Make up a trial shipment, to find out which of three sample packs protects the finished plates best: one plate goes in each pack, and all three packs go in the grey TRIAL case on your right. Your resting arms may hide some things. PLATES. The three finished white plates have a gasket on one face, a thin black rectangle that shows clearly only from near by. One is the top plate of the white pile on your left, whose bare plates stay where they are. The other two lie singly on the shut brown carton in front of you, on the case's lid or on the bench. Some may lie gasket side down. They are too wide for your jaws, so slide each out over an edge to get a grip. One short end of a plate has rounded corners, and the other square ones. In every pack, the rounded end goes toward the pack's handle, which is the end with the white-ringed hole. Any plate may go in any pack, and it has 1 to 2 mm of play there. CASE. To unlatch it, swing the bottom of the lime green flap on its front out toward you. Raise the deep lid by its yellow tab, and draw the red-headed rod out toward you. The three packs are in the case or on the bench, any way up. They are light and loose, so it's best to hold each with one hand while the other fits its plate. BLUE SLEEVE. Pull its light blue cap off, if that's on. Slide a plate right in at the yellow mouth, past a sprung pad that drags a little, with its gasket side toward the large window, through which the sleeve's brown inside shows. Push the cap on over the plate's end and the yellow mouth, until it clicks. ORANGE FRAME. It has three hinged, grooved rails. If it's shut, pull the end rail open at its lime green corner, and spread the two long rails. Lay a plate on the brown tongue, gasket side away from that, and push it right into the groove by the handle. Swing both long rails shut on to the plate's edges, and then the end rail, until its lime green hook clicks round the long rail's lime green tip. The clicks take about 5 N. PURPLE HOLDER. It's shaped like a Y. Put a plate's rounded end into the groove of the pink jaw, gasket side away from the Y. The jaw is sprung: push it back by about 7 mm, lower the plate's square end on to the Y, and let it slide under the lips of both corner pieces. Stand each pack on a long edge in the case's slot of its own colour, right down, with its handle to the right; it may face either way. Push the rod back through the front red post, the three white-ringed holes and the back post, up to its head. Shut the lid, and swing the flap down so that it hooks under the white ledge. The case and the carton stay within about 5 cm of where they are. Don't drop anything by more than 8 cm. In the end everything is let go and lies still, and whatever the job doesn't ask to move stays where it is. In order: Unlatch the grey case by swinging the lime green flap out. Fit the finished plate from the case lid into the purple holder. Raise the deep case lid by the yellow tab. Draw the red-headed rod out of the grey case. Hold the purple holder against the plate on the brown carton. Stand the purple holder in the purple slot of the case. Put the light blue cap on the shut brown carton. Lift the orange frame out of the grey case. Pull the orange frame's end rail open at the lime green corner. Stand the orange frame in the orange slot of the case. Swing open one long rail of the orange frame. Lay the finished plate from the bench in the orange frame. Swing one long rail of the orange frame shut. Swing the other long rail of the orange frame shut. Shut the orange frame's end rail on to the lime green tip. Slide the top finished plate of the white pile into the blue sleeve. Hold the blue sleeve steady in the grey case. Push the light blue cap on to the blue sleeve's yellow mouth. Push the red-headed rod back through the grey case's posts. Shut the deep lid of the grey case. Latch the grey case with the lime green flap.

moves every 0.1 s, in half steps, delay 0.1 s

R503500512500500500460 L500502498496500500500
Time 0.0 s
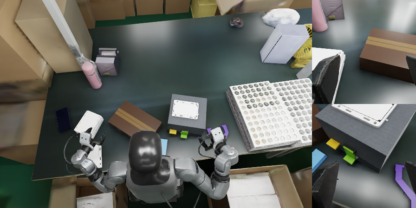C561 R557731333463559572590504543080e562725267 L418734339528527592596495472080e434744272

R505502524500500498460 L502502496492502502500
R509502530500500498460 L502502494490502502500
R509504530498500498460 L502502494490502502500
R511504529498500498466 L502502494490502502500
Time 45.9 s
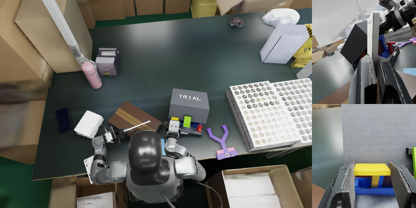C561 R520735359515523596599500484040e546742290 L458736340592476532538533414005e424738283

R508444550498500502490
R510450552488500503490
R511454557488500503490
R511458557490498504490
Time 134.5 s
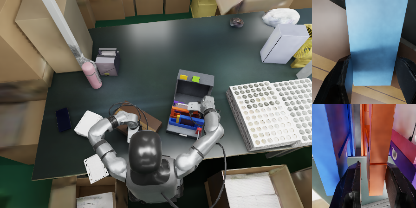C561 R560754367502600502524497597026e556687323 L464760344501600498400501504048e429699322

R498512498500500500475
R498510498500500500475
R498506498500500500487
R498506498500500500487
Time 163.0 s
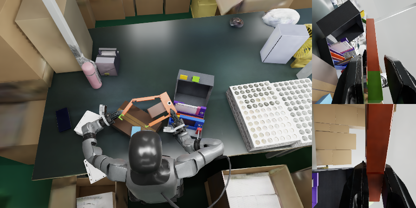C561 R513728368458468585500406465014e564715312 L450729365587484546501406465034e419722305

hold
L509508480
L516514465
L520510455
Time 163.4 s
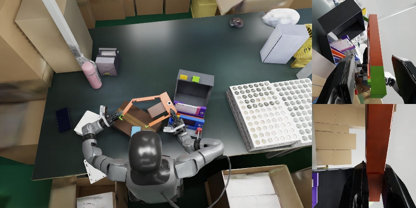C561 R513728368458468585500406465014e564715312 L451732362588486546501405467044e419723303

L520500457506500496500
L520502455506498496500
L520502457506498498500
L526498463512496505482
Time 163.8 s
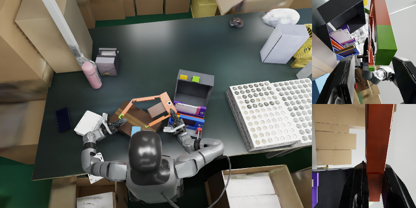C561 R513728368458468585499406465014e564715312 L454736353588485546501405468044e417727293

L529490471519494513482e510526452
L537490468527492521490e515530445
L542492464531490527500
L542494464533490533500
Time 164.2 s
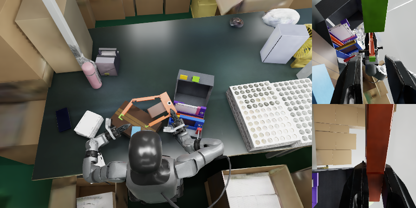C561 R513728368458468585499406465014e563715312 L460736347587488547509409460027e418731283

L539488468535490534500
L531488473533492533500
L527488477531494533500
L521488485530498535500
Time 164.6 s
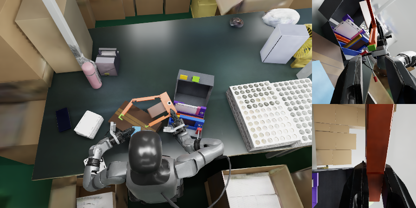C561 R513728368458468585499406465014e563715312 L466735341587498549529421446027e419732274

L517488489528500535500
L510490494528500535500
L506490498526502535500
L502490506526504535500
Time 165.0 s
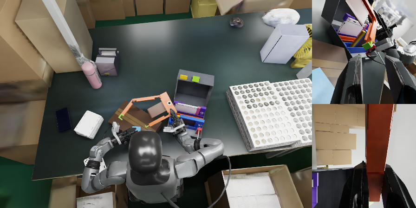C561 R513728368458468585500406465014e563715312 L469733339587507549543439433027e418730273

L500490510524506535500
L499492518524506535500
L499494522524506535500
L503498528522508535500
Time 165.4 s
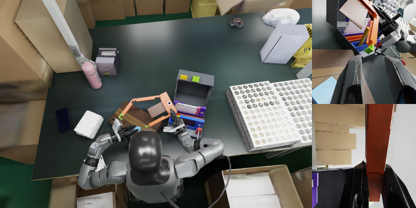C561 R513728368458468585500406465014e563715312 L470730341587518547550462422027e415727277

L507504530521510533500
L512512535519510529500e502498552
L517520531513508525500
L517520527509506520500
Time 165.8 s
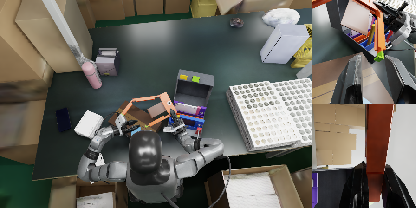C561 R513728368458468585500406465014e563715312 L472728347586527544549484414027e414724286

L509518516503502512500
L509518512502498508500
L512514511
L514510511502498504500
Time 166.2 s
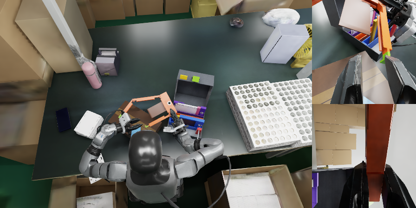C561 R513728368458468585500406465014e563715312 L475731349585533542547490412027e415725291

L514510509502500504500
L512510511
L512510511504500502500
L508510510
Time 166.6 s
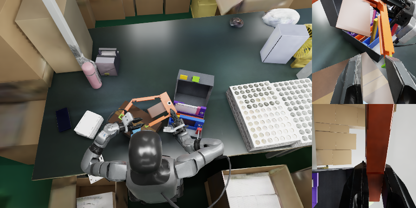C561 R513728368458468585500406465014e563715312 L478732350584534541546492412027e416725293

L504506508
L502500506
L500498506
L500498506
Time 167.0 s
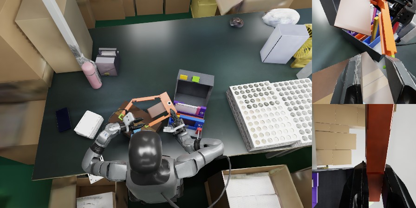C561 R513728368458468585500406465014e563715312 L478733351584535541546493412027e417726294

L500498504
L500498504
hold
hold
hold
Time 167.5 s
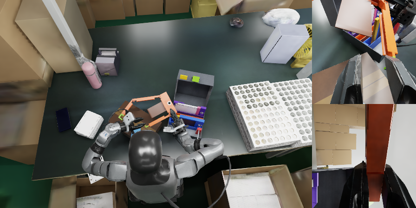C561 R513728368458468585500406465014e563715312 L478733351584534542547493412027e417726294

L504506500500498502473
L508512498500498502473
L512518495500498502487
L514522491
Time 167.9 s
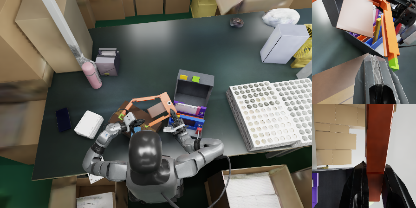C561 R513728368458468585500406465014e563715312 L479734351583534544548494413000e417727294

L517518481
L519516471
L515510477
L515508477
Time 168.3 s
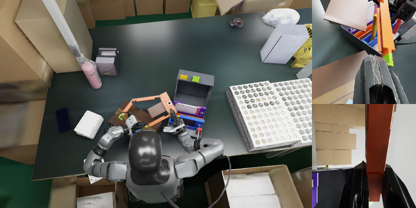C561 R513728368458468585500406465014e563715312 L481737349583535544549494413000e418729292

L515508477
L517510475
L513506483
L511508482
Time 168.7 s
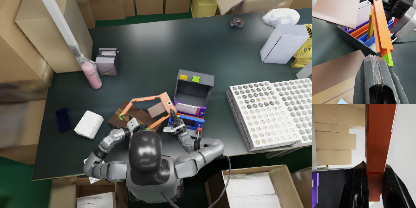C561 R513728368458468585500406465014e563715312 L483737346583534545549494413000e418730290

L511508482
L513510481
L513508481
L513508481
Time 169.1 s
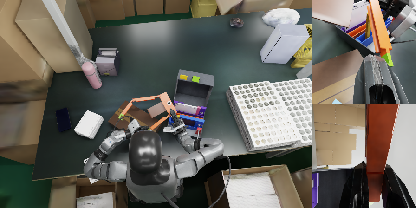C561 R513728368458468585500406465014e563715312 L484738344582534545549494413000e418730289

L509506484
L507506488
L504506490
L504504492
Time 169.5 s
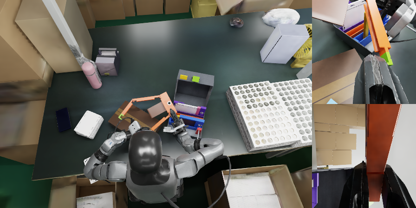C561 R513728368458468585500406465014e563715312 L485739343582534545549495413000e418731288

L504504492
L504504492
L504504494
L502502496
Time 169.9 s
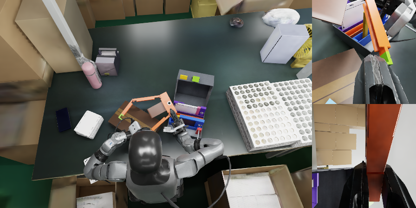C561 R513728368458468585500406465014e563715312 L485739342583535544549494413000e418731288

hold
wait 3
L494490502
L488480501
L488478501
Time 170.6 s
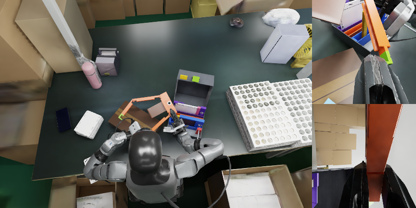C561 R513728368458468585500406465014e563715312 L485739342583535544549494413000e418730288

L486474503
L484470503
L486474503
L482490503504496502528
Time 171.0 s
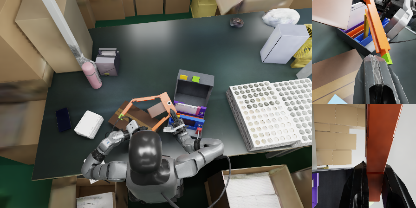C561 R513728368458468585500406465014e563715312 L482735342582535544549494413000e416728288

L476504503506492506528
L470510503510488508519
R502506500498500500490 L470508505512488511500
R502512498494502500490 L468510507514486511500
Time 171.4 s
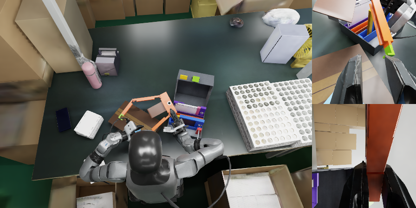C561 R513728368458468585500406465014e564715312 L479737341579537548553496415027e415727284

R504516498492502498490 L468508509514486511500
R504520498490502498490 L468510507514486511500e491482468
R504520496490502498490 L470508507514488511500e491480472
R504524500488504497490 L468506507514486511500
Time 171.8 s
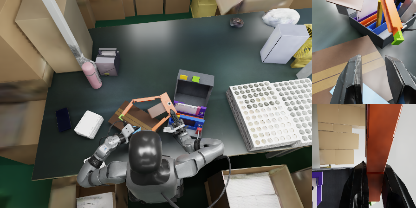C561 R514729368458471586499405468014e564715311 L473740341573540556559504419027e415725278

R506526504484504497490 L468502507516486509500
R506530506482504497490 L466504504516484511500
R504530506482504497490 L466504506516484511500
R502522506486502497490 L472502507514488509500
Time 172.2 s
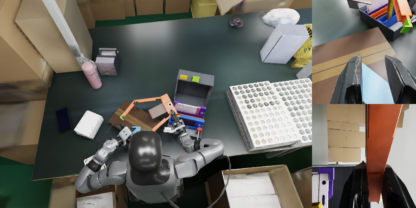C561 R515733369460479589496403476014e564715311 L468742341565540564565512425027e414723272

R502514506486500499490 L470500505512488509500
R500508506484498501490 L468500503512486511500e499482474
R502506508484498503490 L464504502512484511500e501482472
R500506508484498505490 L466500502516486511500
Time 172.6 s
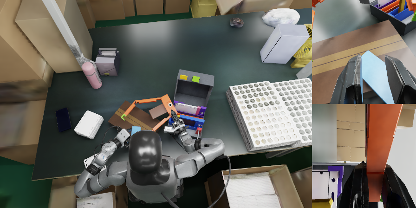C561 R515736370460488591496401485014e564714311 L463744341558541571570519432027e415722267

R500504506488498503490 L472498505514488509500
R502502504488500503490 L470500503512486509500
R502500502490498504490 L468500501512484509500
R502498502490498504490 L462502500512484511500
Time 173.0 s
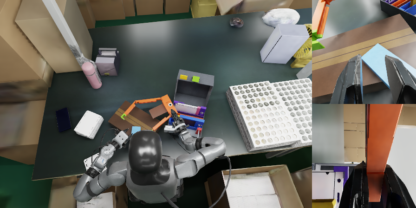C561 R515737371460494591498400492014e565711311 L458744341550539578574527439027e416720263

R500498502490498504490 L462500500513484513500e505486478
R500498502492498502490 L472500501510488508500e501486486
R500498502494500502490 L472498499510488508500
L470496499510486508500
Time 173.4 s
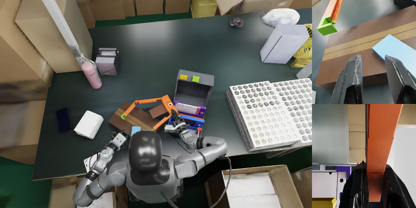C561 R515737371459499591499400498014e566710311 L452745340541536584578534447027e417719258

R500498502496500502490 L462498496510482510500
L462498496512482511500
R502498502496498502490 L472496499510488508500
L472496497510488508500
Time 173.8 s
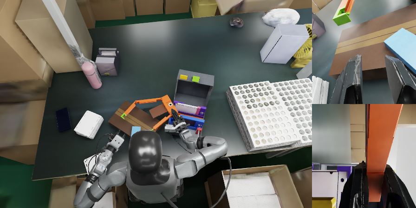C561 R515737371459500591499400500014e566709311 L447745340531533589580541457027e419718255

L468496495508486508500
L464496492510482508500
L464494494510482508500
L472496495508486506500e502488490
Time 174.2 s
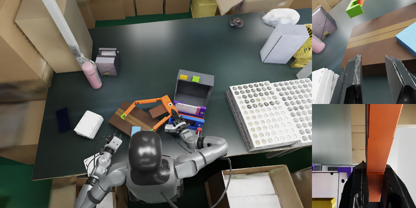C561 R515737371458501591500400501014e566708311 L442744339522530593582546466027e421718252

L472496493506486508500e502486490
L470494491508486508500
L464492490510482508500
L464490490510484508500
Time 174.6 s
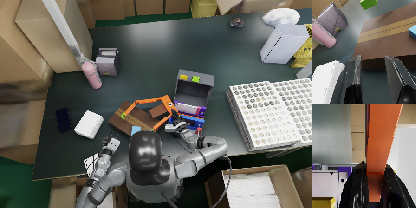C561 R516737371458501591500400501014e566708311 L437743338512526596582551475027e422717250

L472496493506486508500
L472494491506486508500
L470494489506484508500
L467492486508482508500
